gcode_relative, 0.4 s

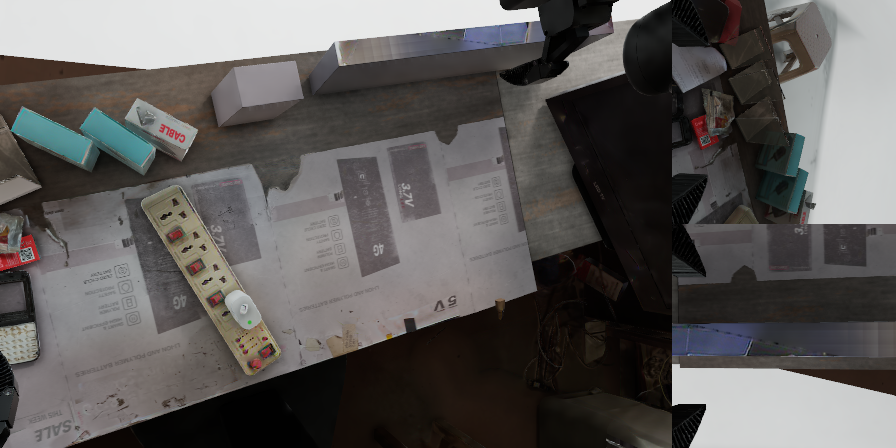R 494 -344 167, 1 0 -100, 100 0 1, 104. L 267 348 152, 79 -19 -58, -25 -97 -2, 105. Camera 332 126 732, -6 -33 -94, -20 -92 33

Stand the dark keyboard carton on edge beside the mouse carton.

T1 G91 G1 X-31.8 Y8.6 Z45.5 A0.1 B-6.1 C0.1 S105.2
T2 G91 G1 X0.0 Y0.0 Z0.0 A0.0 B0.0 C0.0 S105.2
